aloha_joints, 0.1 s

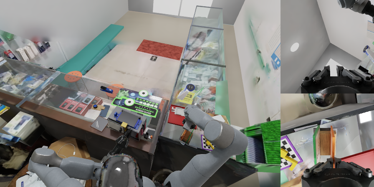R joints -89 -63 21 105 10 26 -29, 442 -450 129, 19 -16 -97, 62 78 -1, 5. L joints -2 -36 93 -136 -3 25 -68, 383 -20 253, 72 -60 35, -9 -58 -81, 17. Camera -105 -49 1154, 67 -5 -74, -6 -100 1
[-0.040, -0.630, 1.622, -2.365, -0.047, 0.439, -1.185, 0.16, -1.558, -1.094, 0.358, 1.830, 0.169, 0.458, -0.514, 0.05]

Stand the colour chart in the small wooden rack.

[-0.040, -0.630, 1.622, -2.365, -0.047, 0.439, -1.185, 0.18, -1.566, -1.090, 0.360, 1.831, 0.165, 0.452, -0.509, 0.00]
